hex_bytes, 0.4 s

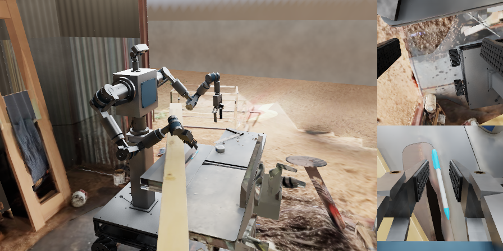R 35 779 1721, 35 74 58, 85 1 -52, 27. L 238 747 2151, 6 100 -6, -52 -2 -85, 93. Camera 847, 0 34 94, 100 0 0

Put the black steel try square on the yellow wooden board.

6308D1475800800800B25C3D54282D78CA01B2900D
